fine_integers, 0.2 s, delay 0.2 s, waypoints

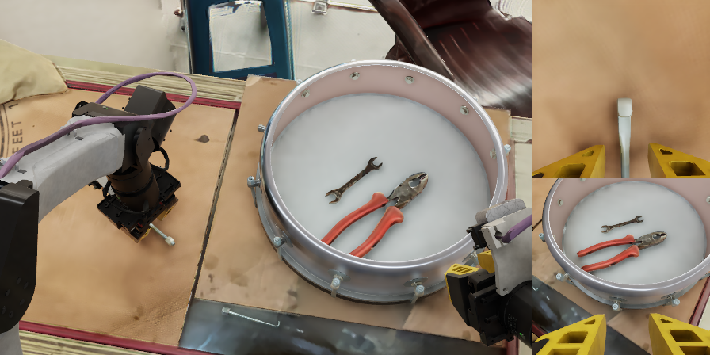R 242 -185 226, 65 38 -66, 50 -87 0, 28. L 347 235 22, -1 0 -100, 84 -55 -1, 26. Camera -34 -10 888, 48 8 -87, 12 -99 -3
24194,-18463,22598,-25900,-6895,-11758,2779,34662,23499,2231,-27621,-14889,91,2649

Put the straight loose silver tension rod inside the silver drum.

24224,-18462,22524,-25891,-6904,-11799,2728,34342,23294,1537,-27676,-14791,212,2706
